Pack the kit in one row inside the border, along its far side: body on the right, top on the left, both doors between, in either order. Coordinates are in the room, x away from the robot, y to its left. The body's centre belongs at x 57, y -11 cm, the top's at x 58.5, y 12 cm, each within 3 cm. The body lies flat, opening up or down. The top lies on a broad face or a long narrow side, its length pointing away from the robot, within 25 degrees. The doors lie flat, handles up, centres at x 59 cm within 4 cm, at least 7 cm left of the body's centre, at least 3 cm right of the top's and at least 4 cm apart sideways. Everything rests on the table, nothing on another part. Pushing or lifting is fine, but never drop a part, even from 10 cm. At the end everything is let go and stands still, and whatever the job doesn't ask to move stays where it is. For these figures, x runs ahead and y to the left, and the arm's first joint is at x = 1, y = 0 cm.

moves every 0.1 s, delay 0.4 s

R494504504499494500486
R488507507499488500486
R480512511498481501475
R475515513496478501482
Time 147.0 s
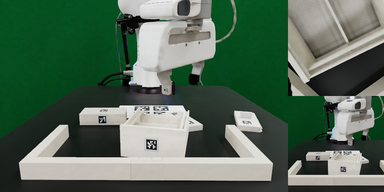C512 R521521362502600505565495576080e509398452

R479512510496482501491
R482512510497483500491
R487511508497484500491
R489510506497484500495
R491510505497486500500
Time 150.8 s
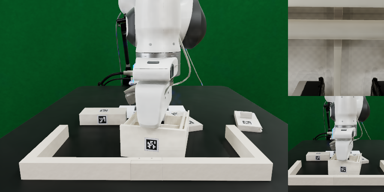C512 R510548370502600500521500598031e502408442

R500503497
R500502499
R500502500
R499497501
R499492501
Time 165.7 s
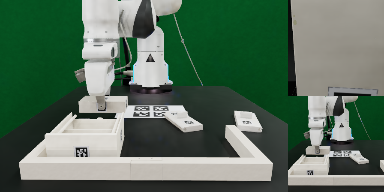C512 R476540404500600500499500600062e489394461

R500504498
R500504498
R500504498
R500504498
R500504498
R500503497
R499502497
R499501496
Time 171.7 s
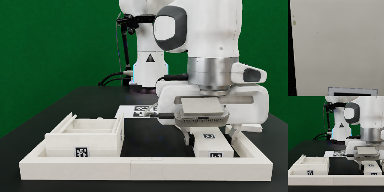C512 R534549359501600500400501500062e497418435

R500501500501500500514
R499501500501500500510
R499501500501500500508
hold
R501497500
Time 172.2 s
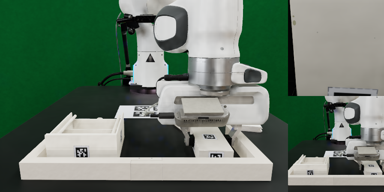C512 R534549359500600500400500501063e498418435

R501496500
R501486501
R501477501
R501465502500506500500
R500456504501512500500
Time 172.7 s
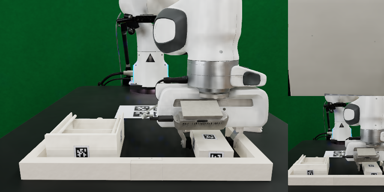C512 R534550359500600501400500501072e498418435

R501452509502519500495
R504452515502524500495
R510457523502527500492
R514461529502529500495
R519468534503529500493
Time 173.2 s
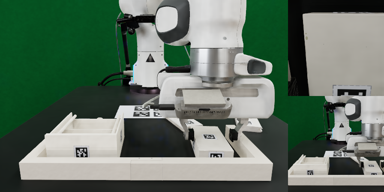C512 R535542356501600499400501509070e499414437

R523473536503529501495
R525476537502529501493
R526479537502530501495
R524480537502530501493
R522480536502530501495
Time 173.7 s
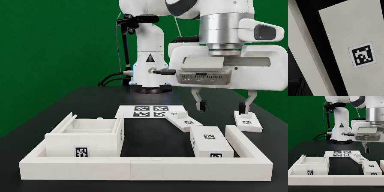C512 R541530360502600499409502542059e502406444

R521480535501530501493
R520480534501530502495
R520481533501530502493
R519481532501529502495
R511485527501522502500
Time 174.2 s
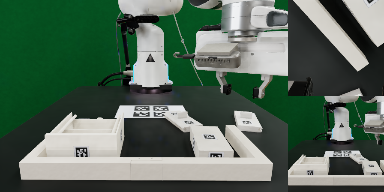C512 R553525369502600500430502571048e509401449

R508486525501519502500
R505487523501518501500
R504488522501517501500
R504488521501515501500
R503489519501513501500
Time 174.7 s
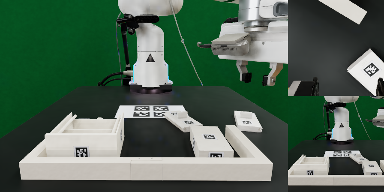C512 R563521376502600499455501589042e514397454

R502490518501511502500
R500491517501510502500
R500491517501510502500
R500491517501510501500
R498491515501508501500
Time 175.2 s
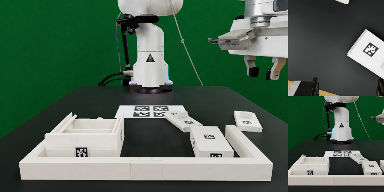C512 R567519379502600499470502595042e517395457

R496492514501506501500
R494493512501504501500
R493494512501503501500
R493495511
R493495511
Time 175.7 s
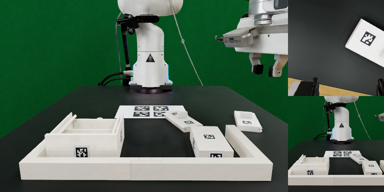C512 R569518381502600499479502598042e518394458

R494495510
R496495507
R498497504
hold
hold
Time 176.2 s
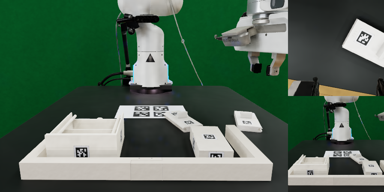C512 R568517383501600500481501598042e518393460

R501502498
R501502498
R502502498
R502502498
R502502498
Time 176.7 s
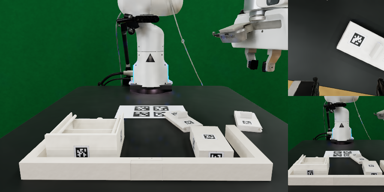C512 R567516385501600499481501598042e518392462

R502502498
R502502498
R502502498
R502508503500503500500
R503513508500507500500
R503523517500513500500
R503531525499518500500
R503537530498521500500
R502537530498520500500
R501530523497516500500
R500525517497513500500
R499521512497512500500
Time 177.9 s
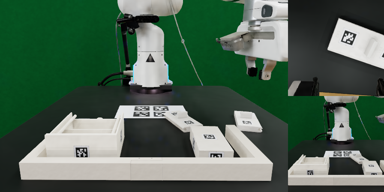C512 R569523391500600502497498600042e520393460

R499519510497511499500
R500517509497509499500
R500515508497507499500
R500510506497505499500
R500508504497504499500
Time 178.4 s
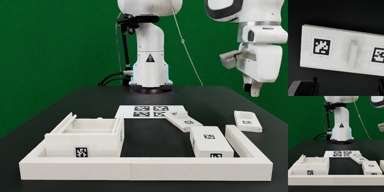C512 R569533398500600502516498599042e523396457

R500508503497504500500
R500509503497504500500
R500510503497504499500
R501509503498503499500
R500507502498502499500
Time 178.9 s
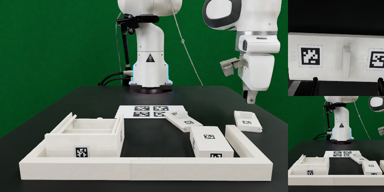C512 R569538400500600502524498597042e525398455

R500504502
R500502500
R501501500497500499500
R501501500497500499500
R501507500497500499500
